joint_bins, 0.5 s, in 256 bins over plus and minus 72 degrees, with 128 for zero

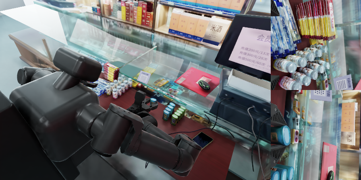R joints -44 -51 89 -126 -61 -5 -72, 469 -97 105, 93 9 -37, 10 -100 1, 40. L joints 29 16 38 -150 15 64 -38, 370 342 113, 78 -22 -59, -26 -97 2, 108. Camera -178 -465 866, 59 46 -67, 62 -78 0

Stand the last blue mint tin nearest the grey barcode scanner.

149 121 117 127 138 117 110 67 128 128 128 128 128 128 128 255
